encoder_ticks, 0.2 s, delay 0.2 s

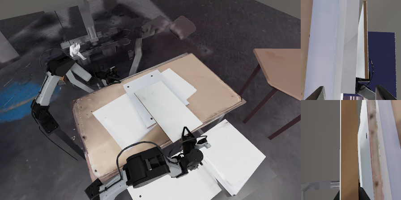R joints -26 131 68 61 -71 90, 506 -379 117, 71 71 -2, -4 1 -100, 10. L joints 6 141 73 65 71 -91, 513 204 71, 42 -91 -2, 9 2 100, 41. Camera 113 -516 873, 42 43 -80, 70 -71 -1
1753,3538,2817,2739,1240,3066,10,2117,3652,2874,2782,2861,1008,41

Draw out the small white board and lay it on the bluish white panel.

1816,3500,2759,2777,1372,3080,0,2118,3633,2883,2776,2874,1031,41
